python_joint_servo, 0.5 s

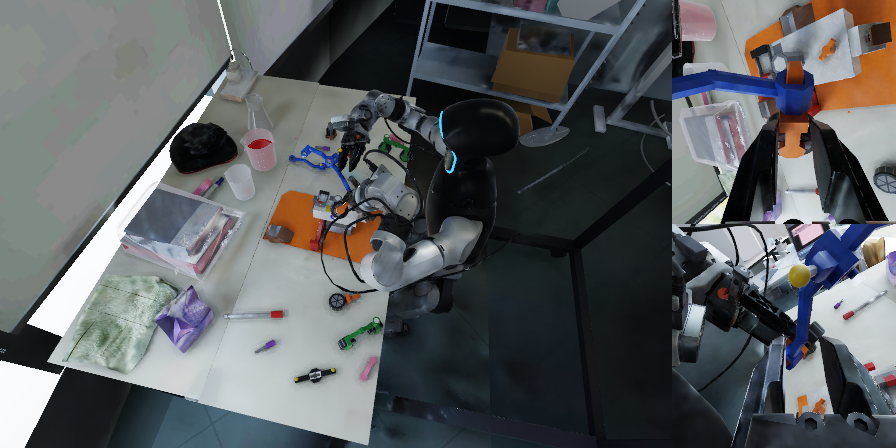R joints -49 -59 8 -10 92 59 40, 272 -36 252, 13 98 -12, 88 -17 -44, 21. L joints -97 59 -49 -54 -16 80 -71, 252 38 213, 46 -35 -82, -74 36 -57, 18. Camera 200 532 902, 9 -53 -85, -99 -16 0
right.servo_j([-0.863, -1.035, 0.146, -0.172, 1.598, 1.034, 0.692])
right.gripper.move(0.021)
left.servo_j([-1.693, 1.026, -0.849, -0.943, -0.282, 1.388, -1.231])
left.gripper.move(0.018)

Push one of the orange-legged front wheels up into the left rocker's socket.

right.servo_j([-0.864, -1.041, 0.144, -0.163, 1.587, 1.034, 0.712])
right.gripper.move(0.022)
left.gripper.move(0.000)
